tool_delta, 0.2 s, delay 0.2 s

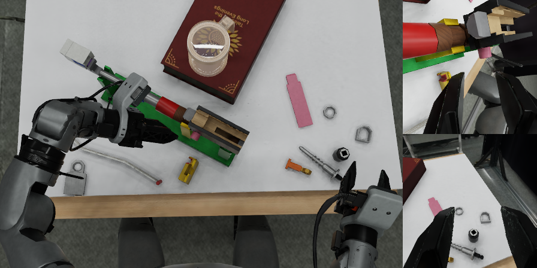R 271 740 74, 29 34 90, 95 0 -31, 44. L -59 799 150, 83 55 -3, 47 -73 -49, 29. Camera 952, 0 98 18, 100 0 0

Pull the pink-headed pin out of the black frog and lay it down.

R500500500500500500501 L494504511491518469499
